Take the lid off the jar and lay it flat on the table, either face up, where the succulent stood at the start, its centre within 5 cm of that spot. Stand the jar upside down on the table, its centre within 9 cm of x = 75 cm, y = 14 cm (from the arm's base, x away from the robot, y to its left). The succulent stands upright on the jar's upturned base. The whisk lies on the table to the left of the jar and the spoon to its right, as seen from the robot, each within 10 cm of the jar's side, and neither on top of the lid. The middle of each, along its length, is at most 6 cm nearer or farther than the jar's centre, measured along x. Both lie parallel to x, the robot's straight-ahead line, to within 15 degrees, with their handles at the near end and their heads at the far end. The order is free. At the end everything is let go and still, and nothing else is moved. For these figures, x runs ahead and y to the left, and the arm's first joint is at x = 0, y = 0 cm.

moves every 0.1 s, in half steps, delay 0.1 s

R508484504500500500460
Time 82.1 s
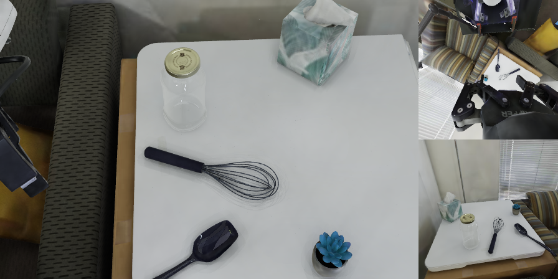C555 R453632335526597497448516584088e352574250

R516468509500500500460
R553466529501498502460
R590470548500498504460
R622508564499496509469
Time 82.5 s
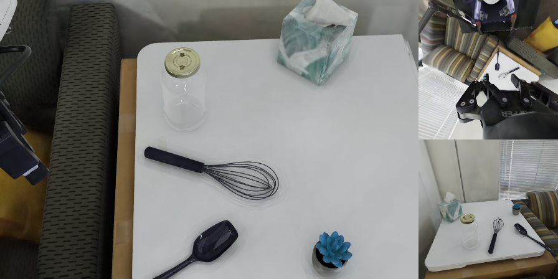C555 R455629337526597499448515584060e354572252

R642546574500494511478
R637598571499492513488
R623632563499492513500
R600656551499492513500
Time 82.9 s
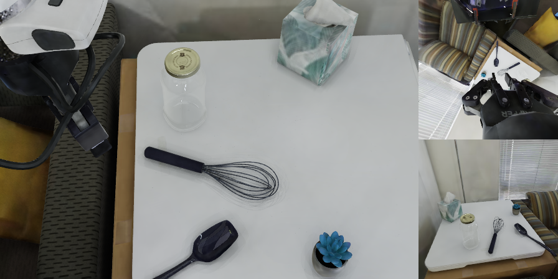C555 R473639347521598501446511584033e371561265

R581668541500492513500
R560676529500492513500
R546682521503492514500
R533684514503494514500
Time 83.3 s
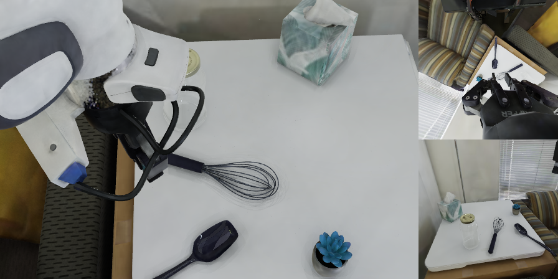C555 R482665352514599501444506582033e390556278

R527686509503494514500
R520688508503498514500
R515690507503498514500
R513692506502500512500
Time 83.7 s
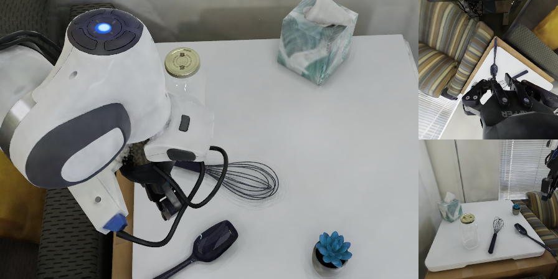C555 R484693353507600502442503582033e409558290

R510694505500502513500
R512684504499502509500
R515676507496502508500
R521644510
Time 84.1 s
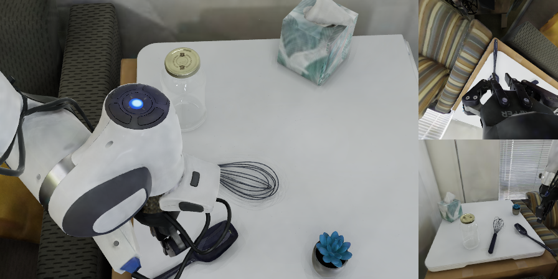C555 R482721352500600501443499582033e427566302

R521616511
R520570514
R517534513
R517508511
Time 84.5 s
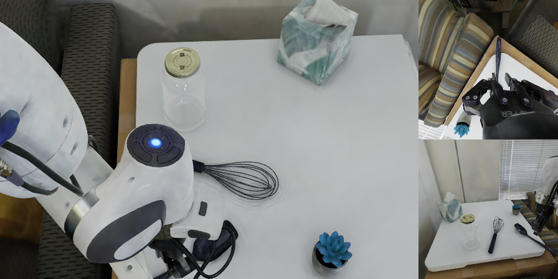C555 R483736352498600500443499582033e438575310

R516494509
R513492506
R510492505
R507494502
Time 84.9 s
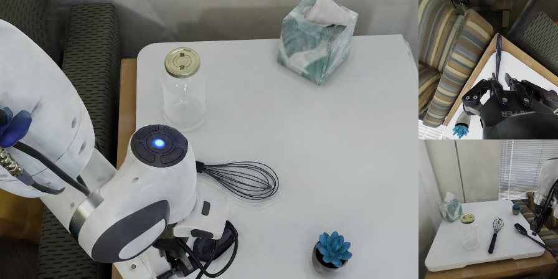C555 R484736353499600500443499582033e439576311

R504494500
R502496499
R499496498
hold
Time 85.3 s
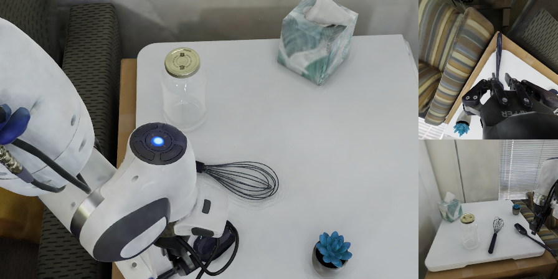C555 R485735354500600500444500583033e439576311

hold
hold
hold
hold
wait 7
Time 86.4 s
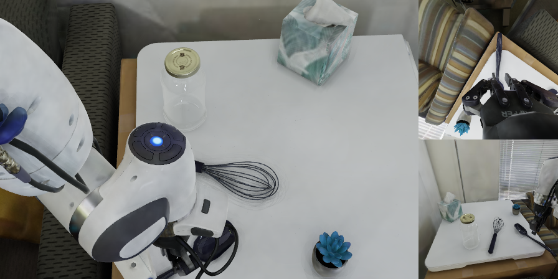C555 R484735353500600500444500583033e439576311

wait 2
R501506502
R501512504
R501516504
R502522506
R502526506
R505530507
R505536507
R507538508
R509538507
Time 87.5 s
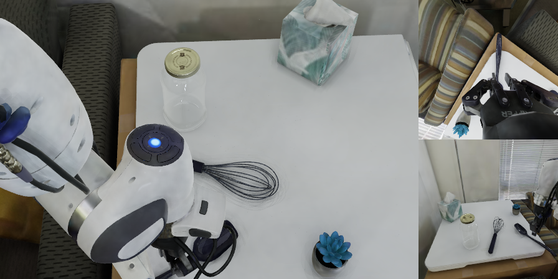C555 R484737353500600500443500582033e439577312

R510540509500498500500
R512540510
R512538510
R512540510
